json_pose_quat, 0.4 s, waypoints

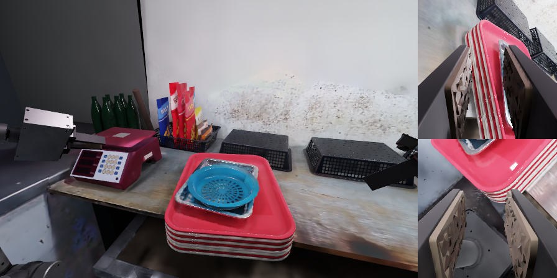R 366 -311 265, 27 67 -69, 62 -67 -41, 23. L 556 330 258, 65 -65 -38, -24 -66 72, 18. Base. Head 0 21. Camera 71 -1 462, 93 1 -36, 2 -100 0
{"right": {"position": [0.366, -0.311, 0.265], "rotation": [0.306, -0.879, -0.267, -0.249], "gripper": 0.023}, "left": {"position": [0.556, 0.330, 0.258], "rotation": [0.413, 0.830, 0.041, 0.373], "gripper": 0.018}, "base": [0.000, 0.000, 0.000], "head": [0.000, 0.362]}

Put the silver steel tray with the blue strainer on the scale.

{"right": {"gripper": 0.022}, "left": {"position": [0.556, 0.330, 0.259], "gripper": 0.017}, "base": [0.017, -0.010, 0.010]}
